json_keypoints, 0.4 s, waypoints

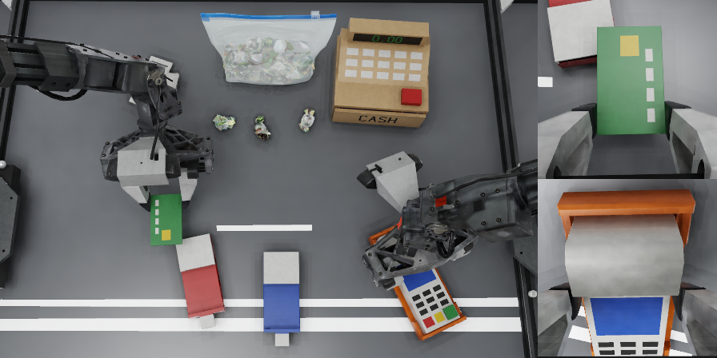R -55 -220 21, -18 -8 -98, 40 -92 0, 63. L 33 144 49, -59 -2 -81, -6 100 2, 45. Camera -158 -16 826, 28 1 -96, 0 -100 -1
{"right": {"points": [-33.5, -210.4, 138.4, -71.5, -182.0, 20.6, -38.3, -258.2, 20.8]}, "left": {"points": [103.0, 146.9, 146.3, 30.8, 177.1, 49.5, 34.6, 111.8, 48.5]}}

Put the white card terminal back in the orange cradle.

{"right": {"points": [-33.9, -211.7, 138.4, -72.2, -183.4, 20.3, -38.0, -261.0, 21.1]}, "left": {"points": [128.3, 119.3, 125.9, 57.6, 127.5, 28.8, 58.7, 107.6, 28.4]}}
